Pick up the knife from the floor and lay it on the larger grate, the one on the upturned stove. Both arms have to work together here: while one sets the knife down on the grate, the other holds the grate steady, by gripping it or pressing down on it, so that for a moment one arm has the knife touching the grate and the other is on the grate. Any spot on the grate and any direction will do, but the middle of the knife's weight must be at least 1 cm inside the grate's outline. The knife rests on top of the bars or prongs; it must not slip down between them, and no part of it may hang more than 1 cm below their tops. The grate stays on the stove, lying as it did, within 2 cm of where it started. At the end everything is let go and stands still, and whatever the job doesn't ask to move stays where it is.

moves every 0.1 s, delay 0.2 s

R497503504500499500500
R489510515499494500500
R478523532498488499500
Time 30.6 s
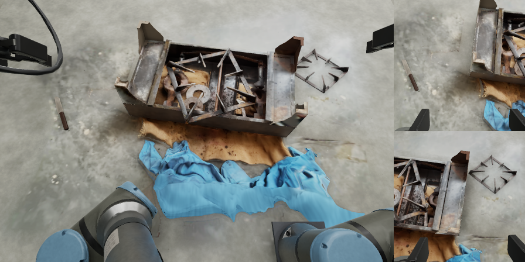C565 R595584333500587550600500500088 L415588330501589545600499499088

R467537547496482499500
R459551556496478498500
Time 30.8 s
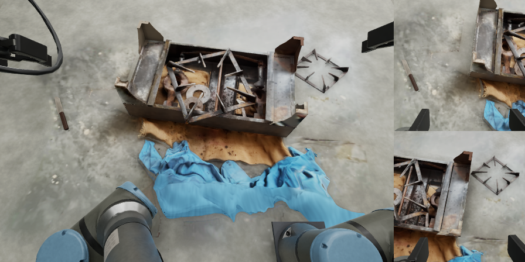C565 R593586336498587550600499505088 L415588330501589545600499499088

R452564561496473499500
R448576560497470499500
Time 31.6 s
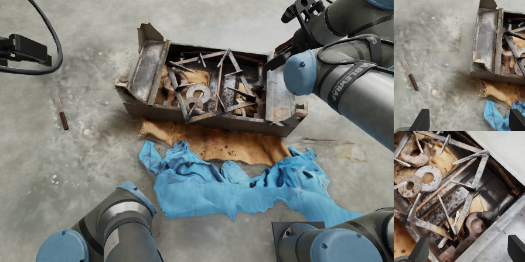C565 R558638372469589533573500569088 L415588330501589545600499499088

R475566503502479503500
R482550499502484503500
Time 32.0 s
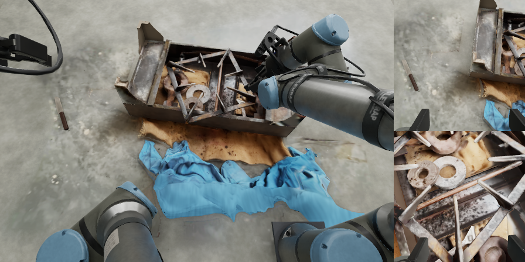C565 R547665376457587524549500587088 L415588330501589545600499499088

R499503500
hold
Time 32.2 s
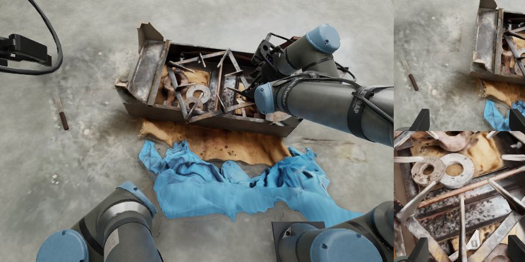C565 R545670375455587522544500590088 L415588330501589545600499499088

hold
hold
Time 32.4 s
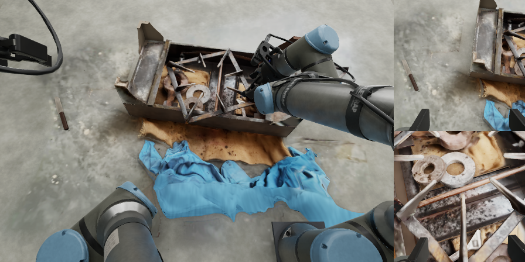C565 R545671375455587521544501590088 L415588330501589545600499499088

hold
L497502502
L487508509498498499500
L474518519496496498500
L460530529494493497500
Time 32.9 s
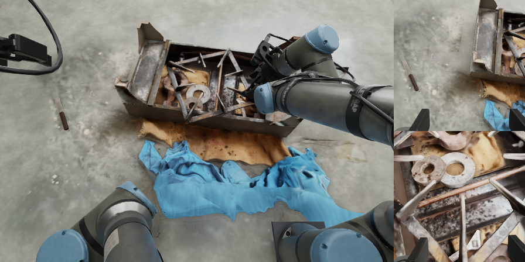C565 R545670375455587521544501590088 L415589330501589545600499499088

L449541535492491497500
L441553540491490497500
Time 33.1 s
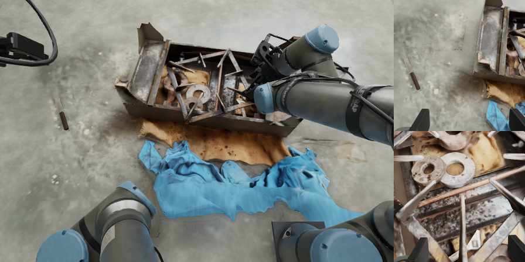C565 R545670375455587521544501590088 L409592334501591542600497502088

L436566541489489497500
L435578541489488497500
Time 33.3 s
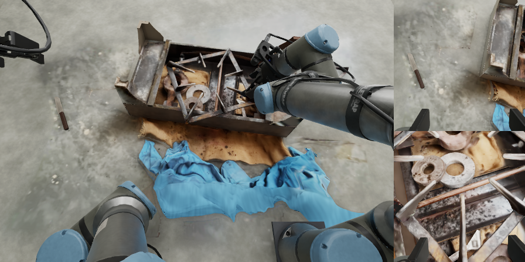C565 R545670375455587521544501590088 L400600340501593538600496508088

L435590537488487497500
L439599532488487497500
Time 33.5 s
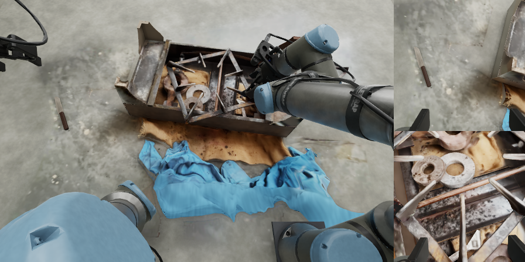C565 R545670375455587521544501590088 L388613348500595531599495515088

L445605525488487498500
L453607518488488498500
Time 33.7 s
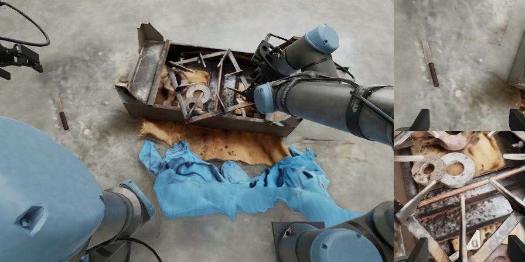C565 R545670375455587521544501590088 L376630354500597524597494524088

L460605511489488499500
L469600505490490499500
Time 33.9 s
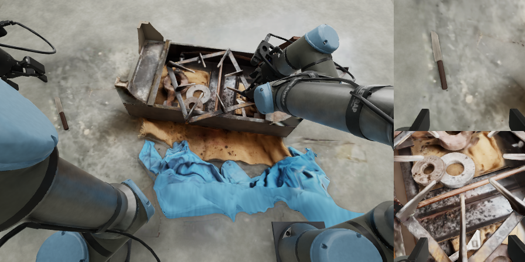C565 R545670375455587521544501590088 L368644358500598518595494530088

L476589500491491500500
L484576496492493499500
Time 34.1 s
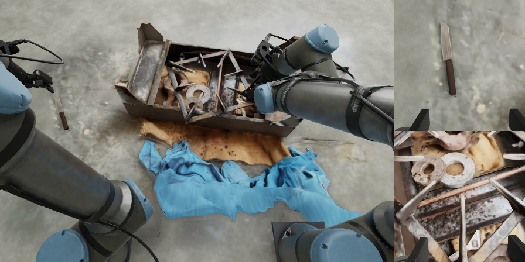C565 R545670375455587521544501590088 L359668360500600510592496539088

L489557495494494500500
L494535497497496500500
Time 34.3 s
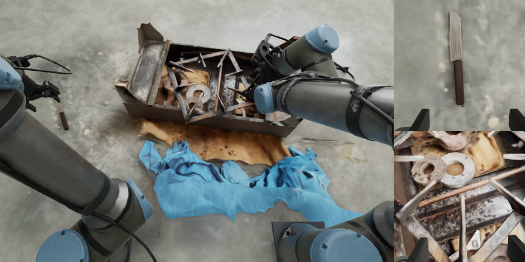C565 R545670375455587521544501590088 L355684360500600504590498544088

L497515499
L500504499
